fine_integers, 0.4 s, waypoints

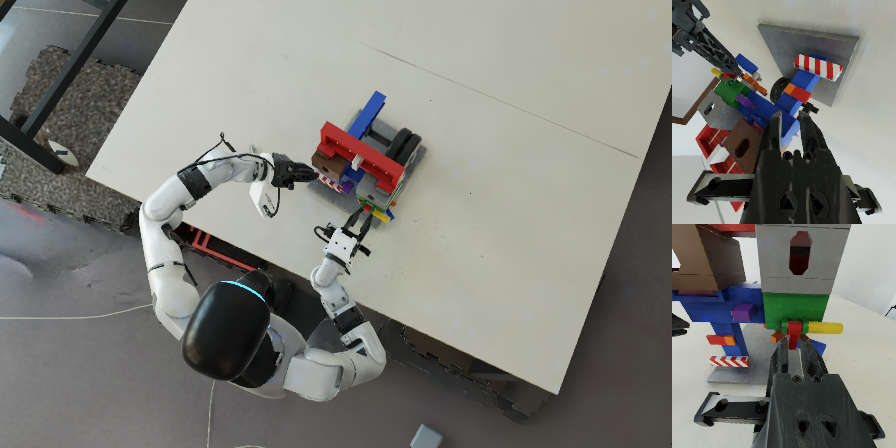R 355 -95 115, 99 -14 0, -14 -99 -1, 17. L 383 48 131, 45 -71 -55, 40 71 -59, 22. Camera 27 -169 1398, 21 9 -97, 41 -91 0
35494,-9513,11507,21501,-1578,21547,1688,38323,4793,13113,2660,23220,-9842,2202

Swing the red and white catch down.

33624,-9258,11507,21337,-1617,21639,1722,38308,4756,13084,2598,23315,-9827,2256
